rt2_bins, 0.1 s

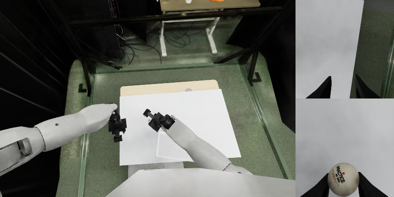R 400 33 102, 27 40 -88, 81 -58 -1, 39. L 325 226 142, -35 -6 -93, -18 98 0, 32. Base. Camera 159 56 1043, 40 0 -92, -3 -100 -1

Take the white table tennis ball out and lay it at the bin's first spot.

0 133 130 118 127 128 137 157 128 128 128 128 128 128 161 128 128 128
